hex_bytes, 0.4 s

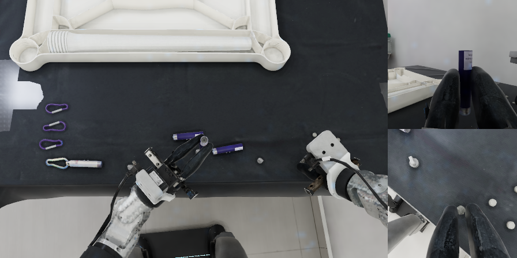R 237 687 118, -37 82 43, 76 -1 65, 8. L 28 586 131, 70 -36 62, 66 -1 -75, 11. Camera 719, 3 96 26, 100 -3 0

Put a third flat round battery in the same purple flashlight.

82D7DF7E88128017DEEFF800800800800800800FFF
